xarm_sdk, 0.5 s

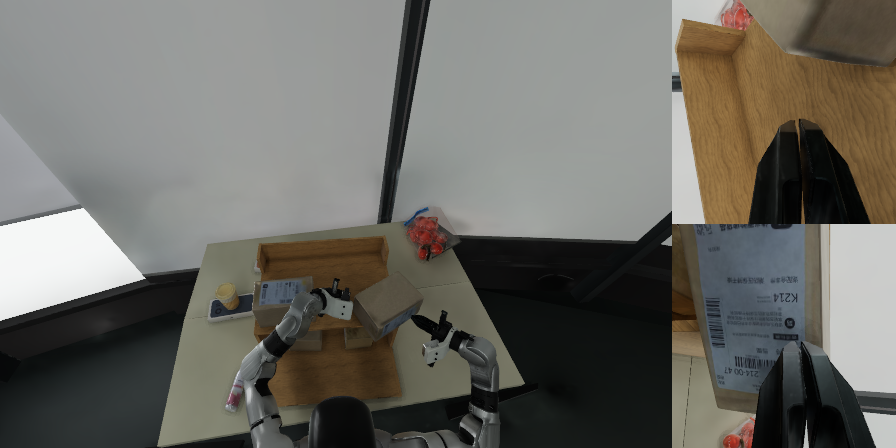R 292 -220 298, 66 71 -25, 29 7 95, 0. L 385 -28 292, 53 -60 -60, -59 24 -77, 0. Camera -56 6 1043, 70 -3 -71, -5 -100 -1
right.set_servo_cartesian([292.0, -219.7, 298.4, 104.8, -9.0, 134.4])
right.set_gripper_position(0)
left.set_servo_cartesian([384.6, -28.2, 292.3, -127.8, -13.5, -128.4])
left.set_gripper_position(0)

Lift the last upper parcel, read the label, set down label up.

right.set_servo_cartesian([342.9, -286.0, 293.7, 103.3, -8.8, 122.6])
left.set_servo_cartesian([337.1, -30.4, 281.7, -104.2, 5.2, -137.6])
